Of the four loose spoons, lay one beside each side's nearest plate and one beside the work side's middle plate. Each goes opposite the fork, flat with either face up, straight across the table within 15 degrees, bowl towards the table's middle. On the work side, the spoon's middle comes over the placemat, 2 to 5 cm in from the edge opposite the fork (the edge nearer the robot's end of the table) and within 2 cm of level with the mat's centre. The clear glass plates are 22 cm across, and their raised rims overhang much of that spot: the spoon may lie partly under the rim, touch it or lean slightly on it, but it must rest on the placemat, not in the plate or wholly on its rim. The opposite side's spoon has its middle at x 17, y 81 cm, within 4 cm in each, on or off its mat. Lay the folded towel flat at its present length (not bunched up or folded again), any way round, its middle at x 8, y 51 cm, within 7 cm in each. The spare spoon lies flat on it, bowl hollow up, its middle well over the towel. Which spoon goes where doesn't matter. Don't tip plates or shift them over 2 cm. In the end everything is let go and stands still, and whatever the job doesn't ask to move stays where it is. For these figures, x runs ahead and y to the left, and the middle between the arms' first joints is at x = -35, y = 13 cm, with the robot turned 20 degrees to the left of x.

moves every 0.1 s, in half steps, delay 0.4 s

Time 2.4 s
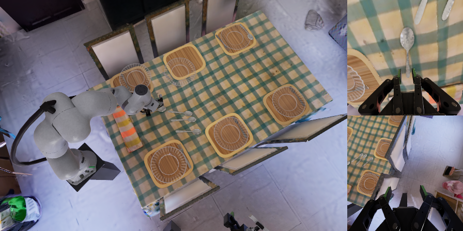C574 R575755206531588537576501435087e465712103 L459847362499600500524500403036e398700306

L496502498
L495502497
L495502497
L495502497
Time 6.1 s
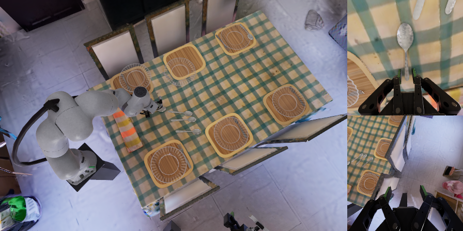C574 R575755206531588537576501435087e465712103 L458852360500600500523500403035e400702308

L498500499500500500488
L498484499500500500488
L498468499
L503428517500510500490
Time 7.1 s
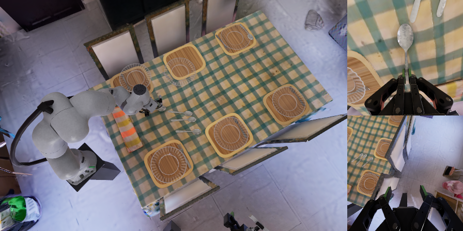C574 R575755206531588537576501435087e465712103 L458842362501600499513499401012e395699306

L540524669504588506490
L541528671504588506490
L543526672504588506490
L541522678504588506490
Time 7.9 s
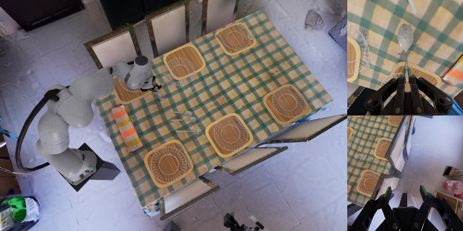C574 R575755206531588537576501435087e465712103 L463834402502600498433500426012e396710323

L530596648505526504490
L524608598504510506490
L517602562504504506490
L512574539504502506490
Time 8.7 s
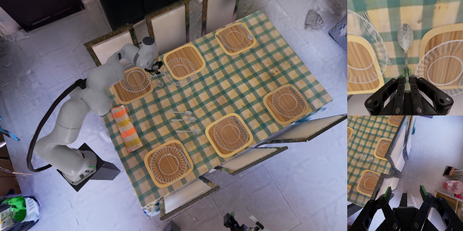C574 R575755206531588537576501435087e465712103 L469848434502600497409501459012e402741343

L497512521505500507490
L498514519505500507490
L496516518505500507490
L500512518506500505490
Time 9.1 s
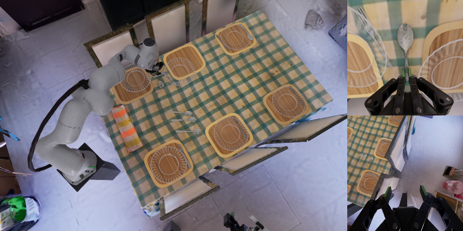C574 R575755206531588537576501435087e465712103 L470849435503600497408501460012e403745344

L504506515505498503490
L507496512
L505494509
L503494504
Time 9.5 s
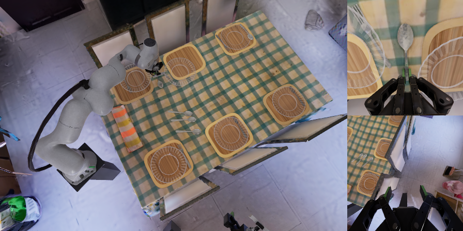C574 R575755206531588537576501435087e465712103 L469852436500600498408499461012e403746344

L500496500
hold
hold
hold
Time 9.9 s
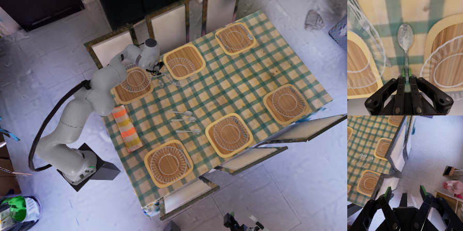C574 R575755206531588537576501435087e465712103 L470852438500600500408500460012e403748344

hold
hold
hold
hold
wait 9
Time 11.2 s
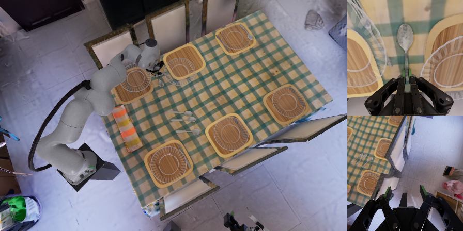C574 R575755206531588537576501435087e465712103 L470851438500600500408500460012e403748344

hold
hold
hold
L500500504
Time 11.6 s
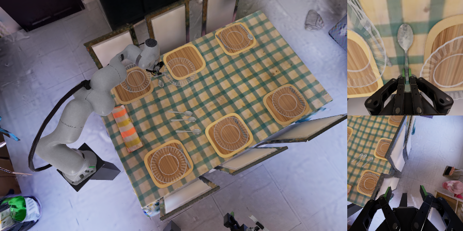C574 R575755206531588537576501435087e465712103 L469851437500600500408499460012e403748344

L500500504500500500514
L501498503500500500514
L501486503500500500514
L501472503500500500506
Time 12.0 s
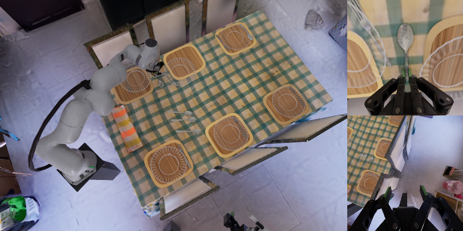C574 R575755206531588537576501435087e465712103 L469851437500600500408500460012e403747344

L506438487500494500500
L510410469499486502500
L524418418497468501500
L536434371495454502500
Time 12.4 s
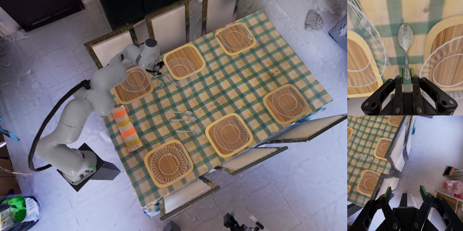C574 R575755206531588537576501435087e465712103 L470850437500600500408500460026e403746344

L545464333495442502500
L548486319496438500500
L546498318496434500506
L543502321496432498506
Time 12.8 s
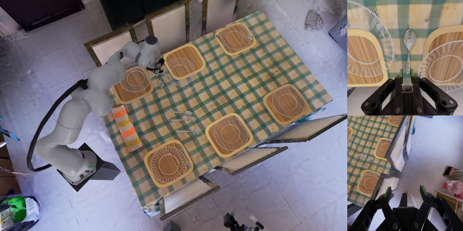C574 R575755206531588537576501435087e465712103 L473839432500600502414501449026e404737340

L542500327496432498507
L542496331497432496500
L545498335497432496500
L546502336497432496500
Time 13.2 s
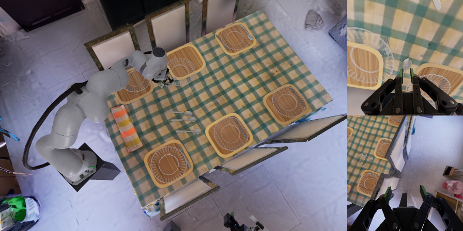C574 R575755206531588537576501435087e465712103 L483837407498600501435500424031e406723329

L546518347497436496500
L545534357497440496500
L532548398497454496500
L522556435497468496500
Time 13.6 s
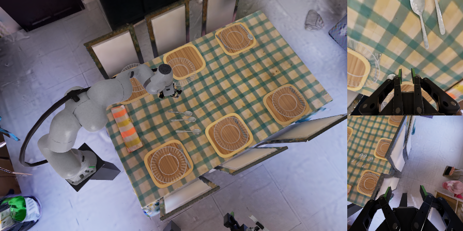C574 R575755206531588537576501435087e465712103 L491838382498600501464500407033e409715318

L511540472497482496500
L509526495497488496500
L511514505497492496500
L515508505497494496500
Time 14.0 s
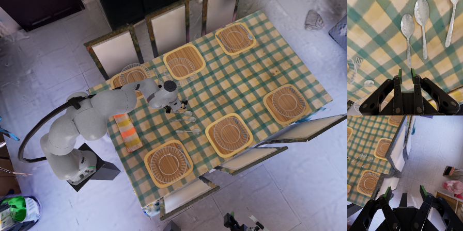C574 R575755206531588537576501435087e465712103 L496844362498600501488501401033e412713311

L518508500
L519508498
L518508500
L515506501
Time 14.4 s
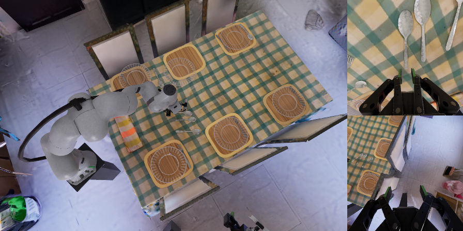C574 R575755206531588537576501435087e465712103 L495846362498600501491501400033e413713310

L512504503
L511502505
L506500505
L503500504
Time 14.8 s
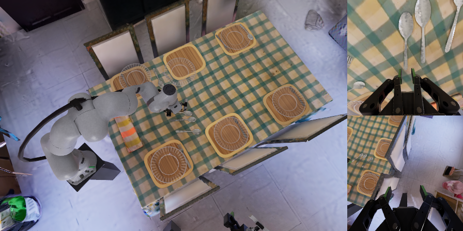C574 R575755206531588537576501435087e465712103 L496847361499600500493500400033e413714310

hold
hold
L496498498
L496498498
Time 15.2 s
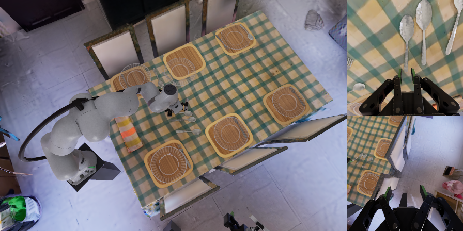C574 R575755206531588537576501435087e465712103 L497847362500600500493500400033e414715310

L496498498
L496498498
L496498498
hold
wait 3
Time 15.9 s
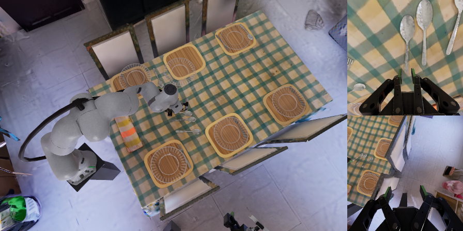C574 R575755206531588537576501435087e465712103 L497847362500600500493500400033e414715310

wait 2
L498502504500506500500
L497508505500510500500
L497510505500512500500
L497516505500508500500
L497522505
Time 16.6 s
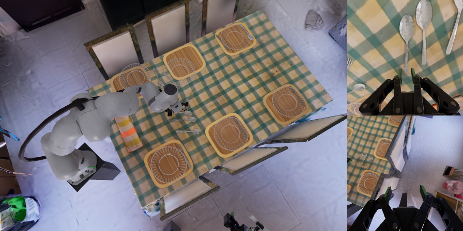C574 R575755206531588537576501435087e465712103 L497847362499600500492500400033e414715310

L500524504
L500528504
L502528505
L505528507
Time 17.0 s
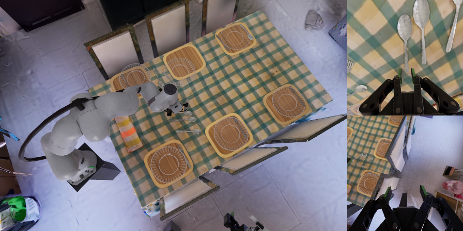C574 R575755206531588537576501435087e465712103 L497848362499600500488499401033e415715311

L507528508
L509528509
L509530509
L509530509
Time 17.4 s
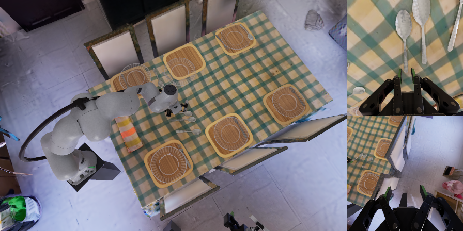C574 R575755206531588537576501435087e465712103 L496850361498600499487499401033e415716311

L509530509
L509534509
L507538508
L500500500500500500500
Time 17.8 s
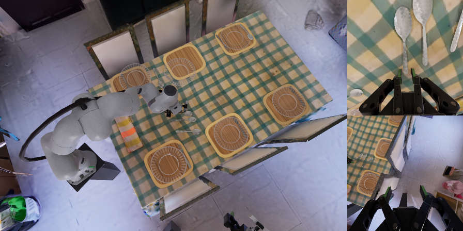C574 R575755206531588537576501435087e465712103 L496852361498600499487499401033e416717311

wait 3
L500500500500500500467
L500498500500500500467
L500498500500500500468
L498500499500500500484
L498500499500500500488
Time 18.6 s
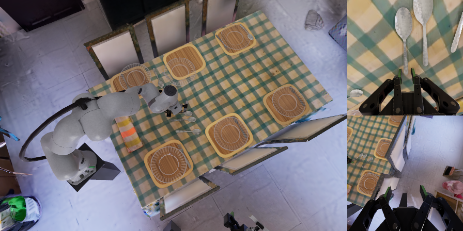C574 R575755206531588537576501435087e465712103 L496852362498600499487499401032e416717312

L498500499502500501488
L498500499502500501488
hold
hold
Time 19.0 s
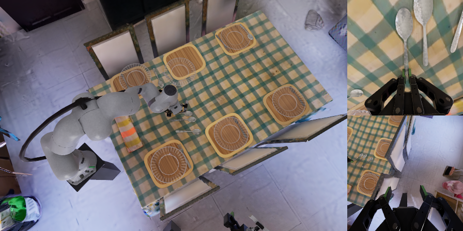C574 R575755206531588537576501435087e465712103 L496852362499600498488498401012e416717312

hold
hold
hold
hold
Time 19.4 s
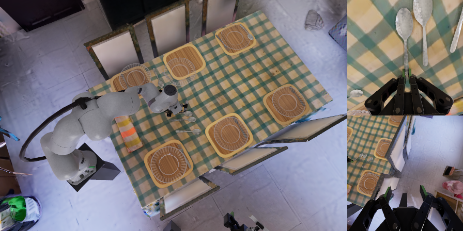C574 R575755206531588537576501435087e465712103 L496852361499600498487498401012e416717312

L497484501
L498468499
L494430481500488500490
L492394463500478500490
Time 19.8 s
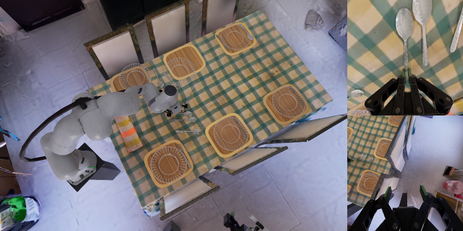C574 R575755206531588537576501435087e465712103 L496852362498600499487499401012e415717312

L481400420500454500490
L470420379501436498490
L460456349501422498490
L453482340501416498490
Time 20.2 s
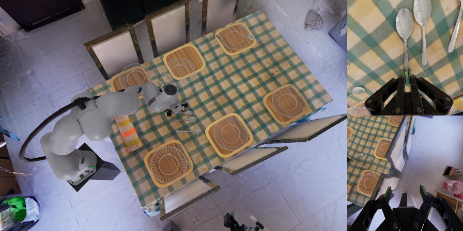C574 R575755206531588537576501435087e465712103 L496847361498600499492499400012e413714309

L453494344500414496490
L457498350501412494490
L459494356499410493490
L461492356499410493490
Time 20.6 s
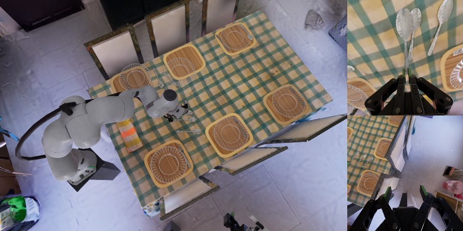C574 R575755206531588537576501435087e465712103 L494837343497600500526501404012e408705301

L461488356499410493490
L463488357499408493490
L463488356499408493490
L465488356499408493490
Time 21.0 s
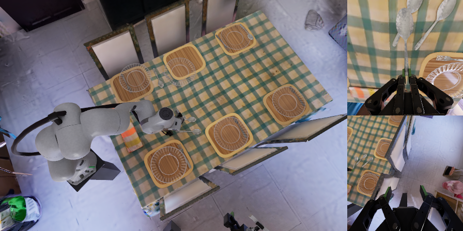C574 R575755206531588537576501435087e465712103 L488838320497600501565503424012e404699291

L464488358499410493490
L466488359499410493490
L464488358499410493490
L465488356499410493490
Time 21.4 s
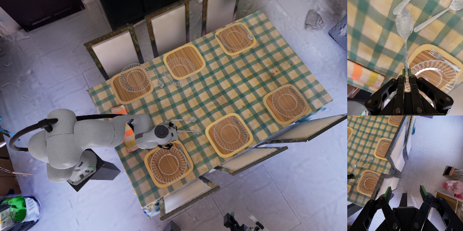C574 R575755206531588537576501435087e465712103 L483838298497600502592504461012e399695283

L464488345499414493490
L464490336499420493490
L464498331498440495490
L467508335498460495490
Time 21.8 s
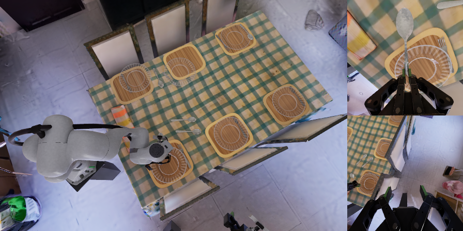C574 R575755206531588537576501435087e465712103 L478838276497600502600503506012e395693276

L481542384498478495490
L497576432498490495490
L519582483497502496490
L537578511499510497490
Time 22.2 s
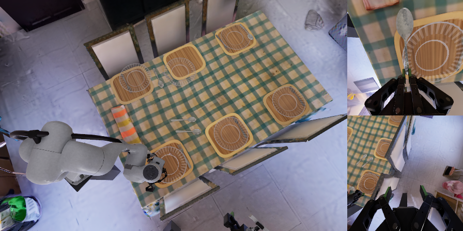C574 R575755206531588537576501435087e465712103 L472838250497600501592502540012e393692270

L546554520499514497490
L555530520499518497490
L548512515499516497490
L538504509499512497490
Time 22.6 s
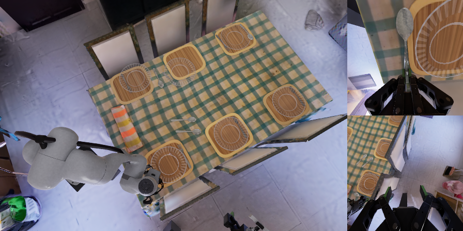C574 R575755206531588537576501435087e465712103 L470847241498600501591501542012e397695266

L527502504499508497490
L521504503498506499490
L519504502
L516504503
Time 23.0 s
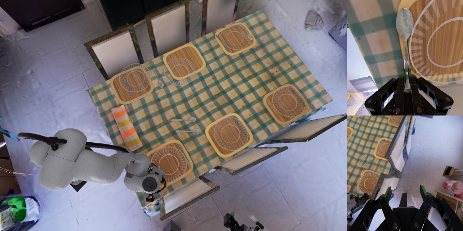C574 R575755206531588537576501435087e465712103 L474850244499600501593501537012e403698266

L513506502
L507504499
L504502497
hold
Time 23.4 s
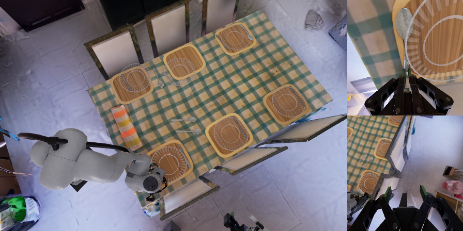C574 R575755206531588537576501435087e465712103 L476850244499600501594500535012e403698266

L496498498
L496498498
L496498498
L496498498
